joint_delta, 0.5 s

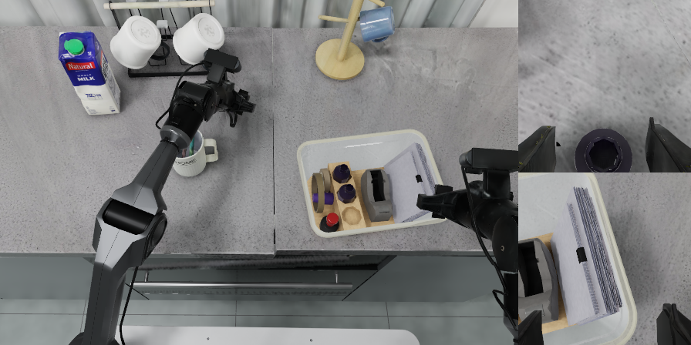R joints -8 62 -72 -1 65 2, 269 -321 222, 61 -6 -79, -8 -100 1, 60. L joints -24 136 -130 -3 44 -1, 587 74 53, 62 -25 -75, -37 -93 0, 47. Camera -3 8 849, 44 0 -90, 1 -100 1

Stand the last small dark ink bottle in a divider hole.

R500500500500500500499 L498504498502492497453
